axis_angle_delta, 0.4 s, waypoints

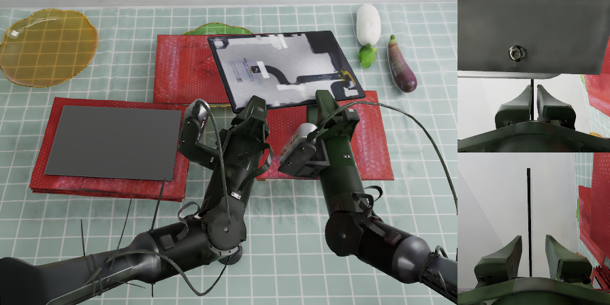R 362 -130 247, 99 14 -3, -7 26 -96, 32. L 339 -27 278, 96 -26 -13, -6 26 -96, 6. Camera -8 1 813, 45 2 -89, 1 -100 -2

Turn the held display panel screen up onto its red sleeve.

right position: 0.8 0.4 0.4; rotation: -0.11 -0.25 0.96 1.0; gripper: 0.0
left position: -0.1 -0.1 0.0; gripper: 0.0
